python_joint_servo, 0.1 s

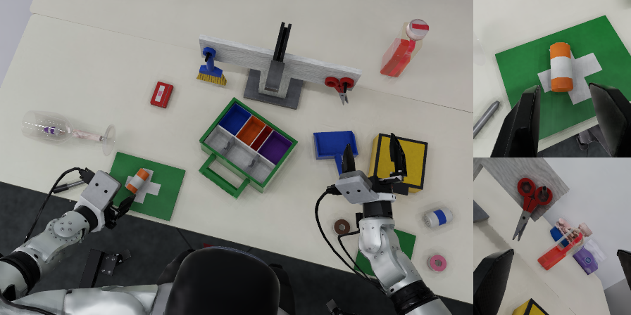R joints -23 -74 37 -22 24 3 -29, 355 -177 159, 96 27 0, 19 -68 71, 80. L joints 77 86 33 -31 -67 -5 -3, 179 255 53, 66 -27 -70, -37 -93 0, 38. Camera 74 -2 940, 25 6 -97, 24 -97 0
right.servo_j([-0.397, -1.300, 0.644, -0.381, 0.425, 0.060, -0.498])
right.gripper.move(0.080)
left.servo_j([1.344, 1.495, 0.579, -0.543, -1.171, -0.086, -0.046])
left.gripper.move(0.038)

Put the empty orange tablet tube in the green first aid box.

right.gripper.move(0.082)
left.servo_j([1.344, 1.495, 0.579, -0.543, -1.171, -0.087, -0.046])
